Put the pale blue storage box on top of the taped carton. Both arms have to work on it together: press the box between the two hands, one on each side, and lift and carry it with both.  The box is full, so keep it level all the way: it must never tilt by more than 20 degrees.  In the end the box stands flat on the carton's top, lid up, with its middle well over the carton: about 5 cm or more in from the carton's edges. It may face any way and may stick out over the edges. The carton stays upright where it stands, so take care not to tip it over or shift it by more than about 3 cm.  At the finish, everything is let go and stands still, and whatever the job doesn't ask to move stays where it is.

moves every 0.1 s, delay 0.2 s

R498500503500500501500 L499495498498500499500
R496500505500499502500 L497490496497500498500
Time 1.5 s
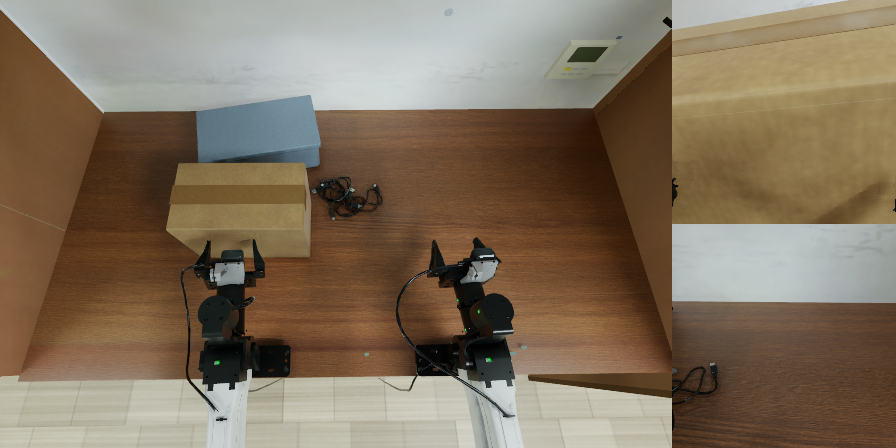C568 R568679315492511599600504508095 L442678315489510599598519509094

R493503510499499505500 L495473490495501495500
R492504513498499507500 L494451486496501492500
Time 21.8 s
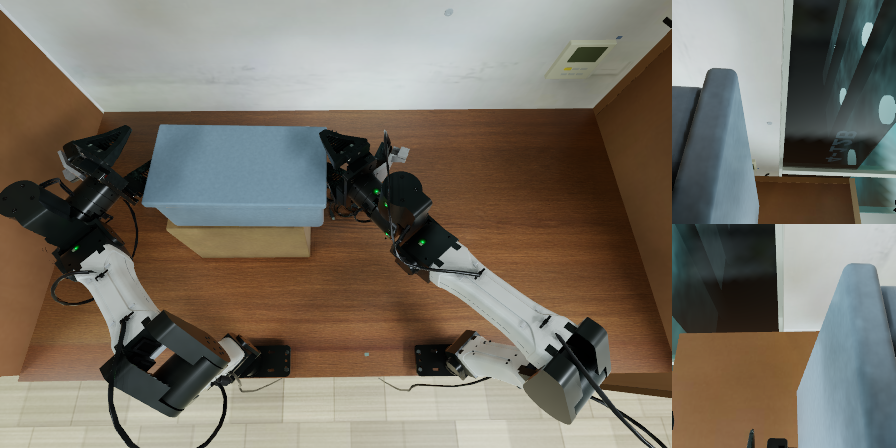C568 R495629342436503577501600497095 L413627344550499587498400500095

R504537507494504495500 L500536494491502490500
R504536507493504495500 L500535494490502489500
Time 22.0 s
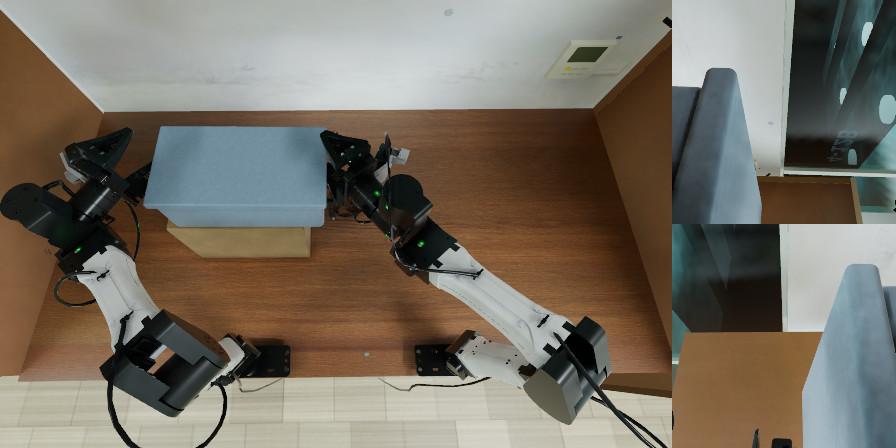C568 R495629342436501577500600498095 L413628344550499587499400499095

R504536508493504495500 L500534495490502489500
R504536508493504494500 L501534495491502489500
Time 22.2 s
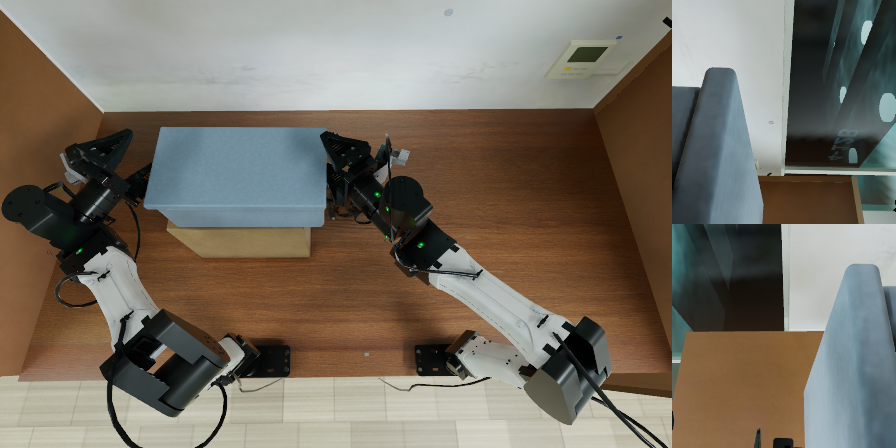C568 R495629342436500577500600499095 L413628344550499587499400499095

R503545508491504493500 L500538495490502488500
R503554509489504491500 L500543496488502487500
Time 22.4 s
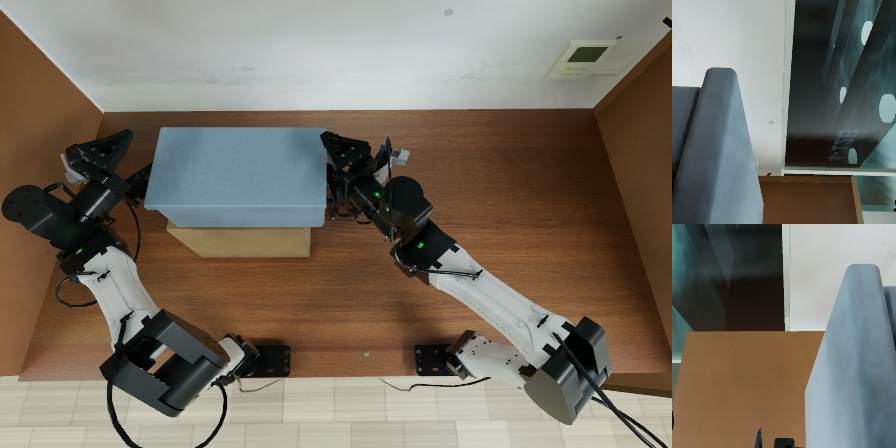C568 R495629342436500577499600499095 L413628344550499587499400499095

R503553509489504491500 L500542496488502487500
R503552510489504491500 L500541497489502488500
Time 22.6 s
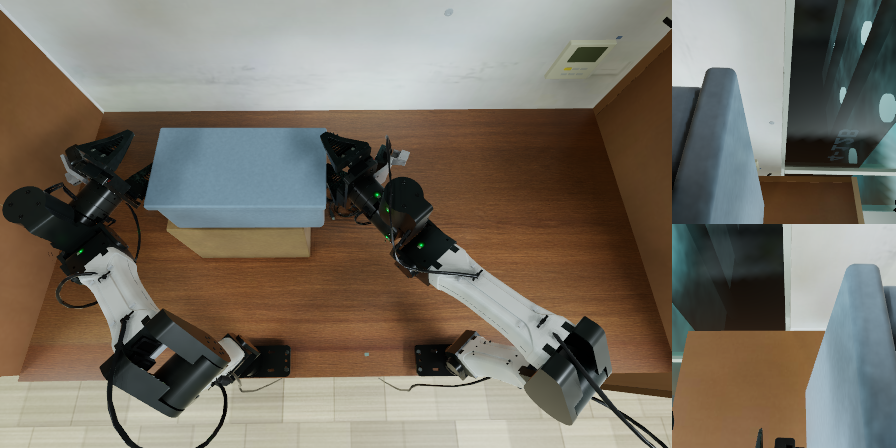C568 R495629341436500577499600499095 L413628343550499587499400499095

R503552510490505491500 L500541498489502488500
R503552510490505491500 L500541498489502487500
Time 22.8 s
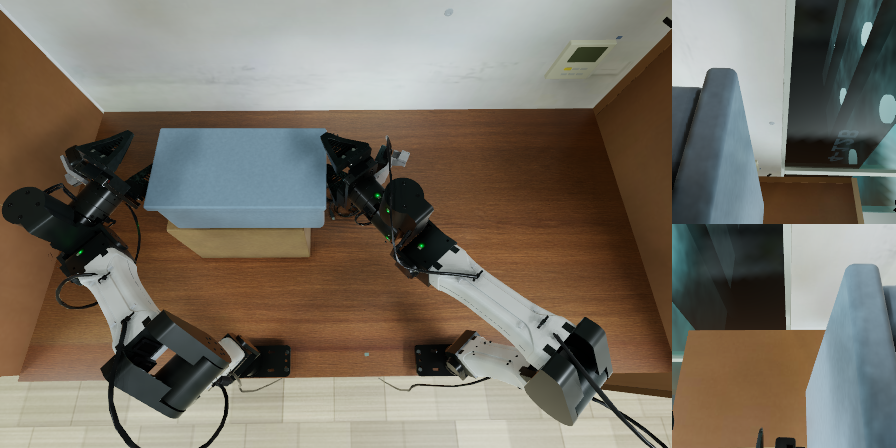C568 R495630341436500577499600499095 L413628343550499587499400499095

R503552510489505491500 L500541498489502487500
R502552511489505491500 L500541498489502487500
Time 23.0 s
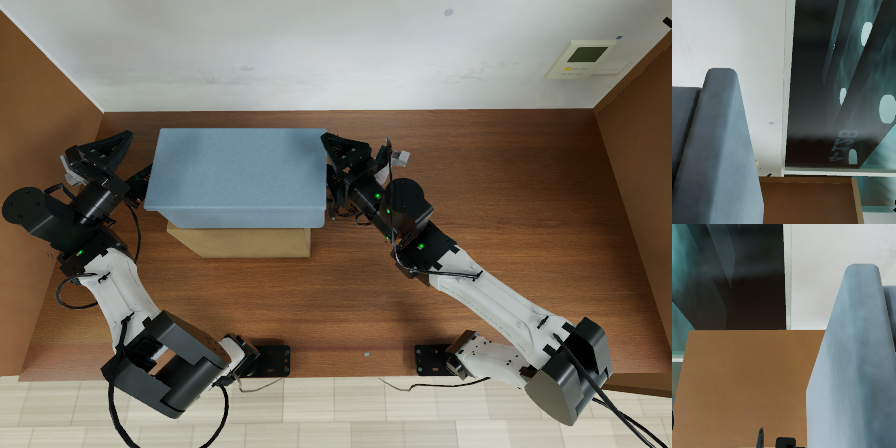C568 R495630341436500577499600499095 L413628343550499587499400499095

R509550515490509491500 L494539501490497488500
R516545518491514491500 L488537504490493488500
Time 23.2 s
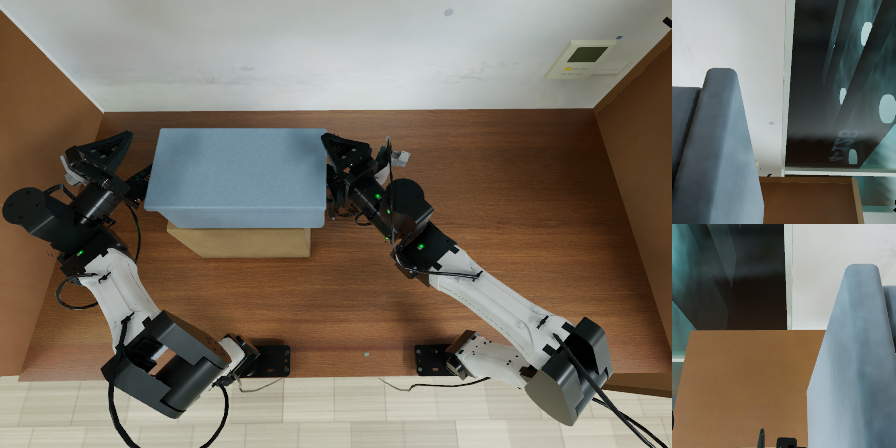C568 R495630341436500577498600499095 L413628343550499587499400499095

R525523521495520495500 L479533508492486489500
R537496524501525499500 L470529511493480491500
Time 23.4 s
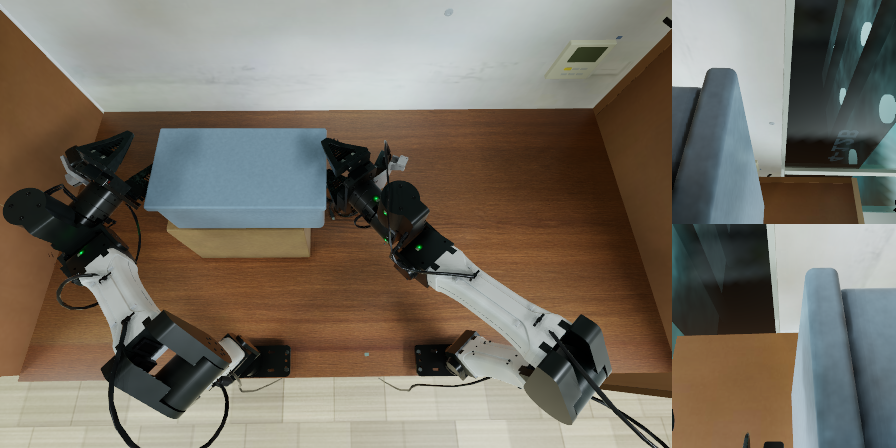C568 R495637341437506578502600494095 L413628343549498587499400499095

R542486523504528501500 L464525512494475492500
R542481520505527501500 L459521512495473494500
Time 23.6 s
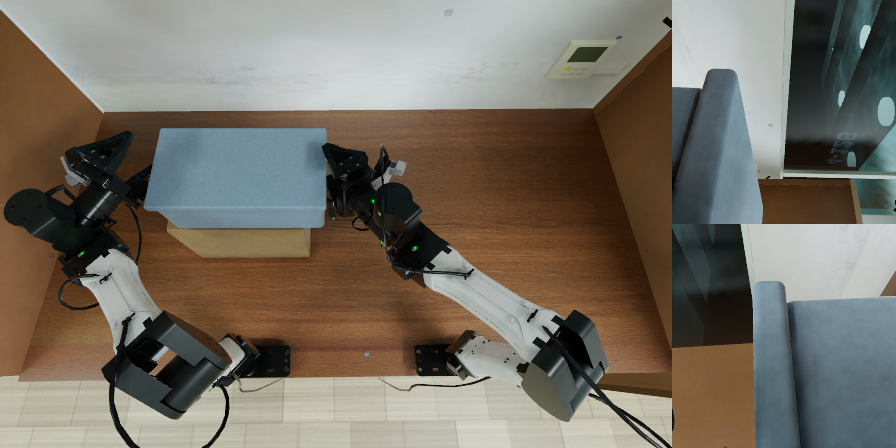C568 R496640343442509581503600491095 L413628343548498588498400499095

R540478517506524501500 L456519511496472496500
R533479513505519501500 L456519509497473497500
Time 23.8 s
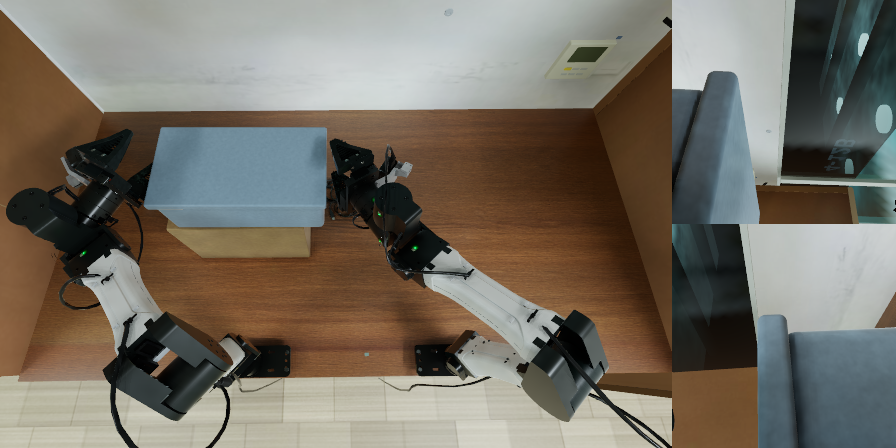C568 R500640345450509586502600491095 L413628344546498589496400500095

R534471512507519502500 L451512508498470499500
R538463511508521502500 L446505506499468501500
